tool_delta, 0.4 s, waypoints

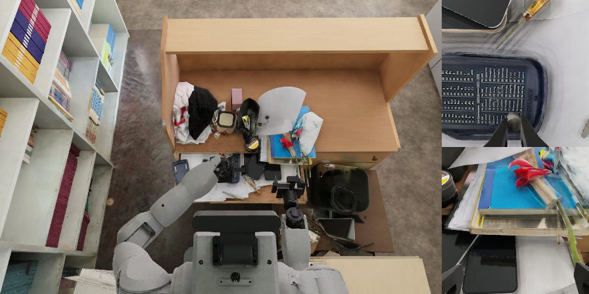R 280 1234 380, 2 40 92, 100 0 -2, 90. L 28 1311 412, 21 98 7, 0 7 -100, 10. Camera 1351, -1 92 39, 100 1 0

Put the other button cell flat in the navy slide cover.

R500500500500500500499 L529496514500500500495
